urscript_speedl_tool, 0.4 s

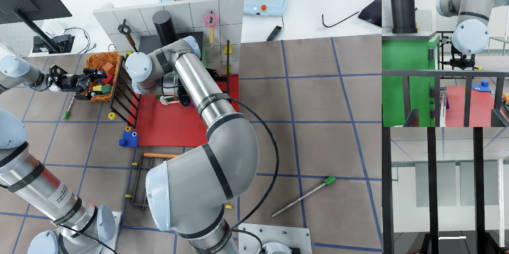R 25 610 402, 99 12 -7, 7 0 100, 55. L -468 640 484, 99 13 -7, -7 -1 -100, 77. Camera 895, -15 91 38, 99 16 0

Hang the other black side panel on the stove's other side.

speedl(in_tool([0.028, 0.003, 0.003, 0.03, 0.00, -0.04]), a=5) # right
rq_move(211) # right
speedl(in_tool([0.000, 0.000, 0.000, 0.00, 0.00, 0.00]), a=5) # left
rq_move(33) # left
